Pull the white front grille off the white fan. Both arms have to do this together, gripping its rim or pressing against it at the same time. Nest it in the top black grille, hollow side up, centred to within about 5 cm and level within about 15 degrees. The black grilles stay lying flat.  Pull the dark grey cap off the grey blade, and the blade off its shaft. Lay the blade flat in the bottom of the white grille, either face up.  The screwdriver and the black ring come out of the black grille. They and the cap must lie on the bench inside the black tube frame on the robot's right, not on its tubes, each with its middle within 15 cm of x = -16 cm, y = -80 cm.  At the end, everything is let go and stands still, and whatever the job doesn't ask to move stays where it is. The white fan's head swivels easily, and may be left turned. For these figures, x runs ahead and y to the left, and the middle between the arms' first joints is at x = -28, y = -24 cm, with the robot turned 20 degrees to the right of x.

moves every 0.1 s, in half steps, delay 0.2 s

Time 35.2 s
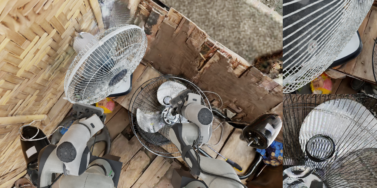C583 R555820275484596522584501554009e583698161 L447771267508589546597505474075e428724117

R461556552503508500540 L500504497
R456558556503510500540 L501504499
R455556560504512502527
R455554563504510502514
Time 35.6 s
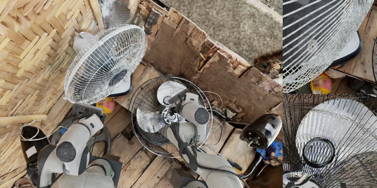C583 R553827277485596523585501553059e582699166 L447771267508589546597504474075e428724117

R458552560503510500500
R461550557503508500500
R468534550503508500500
R471530547503506500500
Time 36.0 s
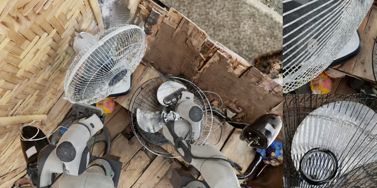C583 R550835281485596525586501551080e580702175 L447771267508589545597504474075e428724117

R475526543
R475520541
R475520538
R474520536
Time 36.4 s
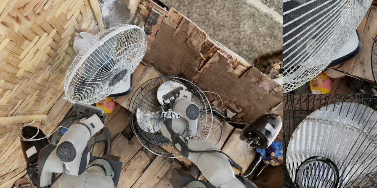C583 R548842284485596525587501549080e579706181 L447771267508589545597504474075e427724117

R475518535
R475518535
R475518535
R475518535
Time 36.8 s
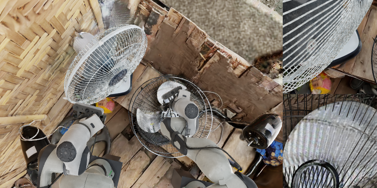C583 R547845285485596525587501549080e578707184 L447771267508589545597504474075e427724117

R475514535
R475508532
R477504531
R477500528503504500460
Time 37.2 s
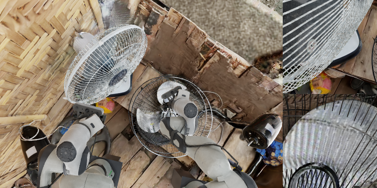C583 R547847286485596525587501549080e578709186 L447771267508589545597504474075e427724117

R477498528503504500460
R478500526501504499460
R480506517499504499460
R480508514499502499460
